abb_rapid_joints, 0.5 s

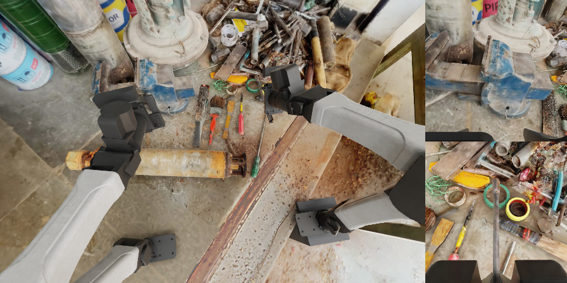R joints 20 102 72 -23 14 14, 416 -185 92, 64 -3 -77, 1 -100 4, 7. L joints -13 79 49 4 -12 -12, 404 238 168, 90 0 -43, 5 -99 10, 74. Camera 98 70 663, 35 -5 -94, -14 -99 0
T_ROB_R: MoveAbsJ [20.2,101.7,72.4,-22.7,14.3,14.3], vmax, fine, tool0;
T_ROB_R: g_MoveTo 7.3;
T_ROB_L: MoveAbsJ [-12.9,78.8,48.8,3.8,-11.6,-12.2], vmax, fine, tool0;
T_ROB_L: g_MoveTo 74.0;

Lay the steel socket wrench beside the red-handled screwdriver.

T_ROB_R: MoveAbsJ [27.3,100.5,69.5,-28.0,20.6,39.8], vmax, fine, tool0;
T_ROB_R: g_MoveTo 0.0;
T_ROB_L: g_MoveTo 73.6;
